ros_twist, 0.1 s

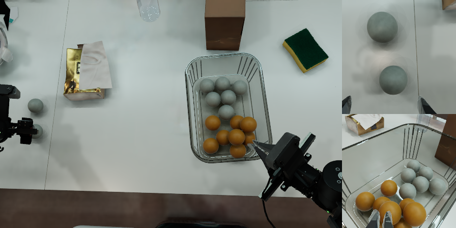R 268 -113 135, 60 71 -36, 77 -64 2, 6. L 312 457 86, 29 -1 -96, -8 -100 -1, 58. Camera 150 9 845, 25 9 -96, 3 -100 -8

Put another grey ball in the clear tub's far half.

right_twist: {linear: {x: -0.003, y: 0.000, z: 0.002}, angular: {x: 0.00, y: 0.03, z: 0.00}}
right_gripper: {position: 0.006}
left_twist: {linear: {x: 0.000, y: 0.000, z: 0.000}, angular: {x: 0.00, y: 0.00, z: 0.00}}
left_gripper: {position: 0.058}
